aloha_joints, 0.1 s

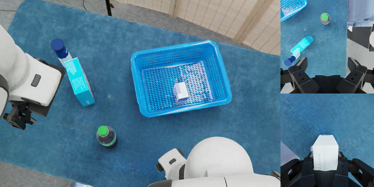R joints 34 34 -20 -161 -41 197 -39, 279 -139 80, 0 0 -100, 78 -63 0, 39. L joints 0 -40 -1 -153 1 112 45, 332 251 469, 0 2 -100, -100 1 0, 85. Camera 225 -25 1082, 30 9 -95, 30 -96 0
[0.005, -0.704, -0.012, -2.668, 0.016, 1.961, 0.783, 1.00, 0.598, 0.590, -0.357, -2.810, -0.716, 3.437, -0.683, 0.45]

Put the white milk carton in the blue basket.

[0.005, -0.704, -0.012, -2.668, 0.016, 1.961, 0.783, 1.00, 0.594, 0.570, -0.356, -2.819, -0.721, 3.426, -0.683, 0.00]
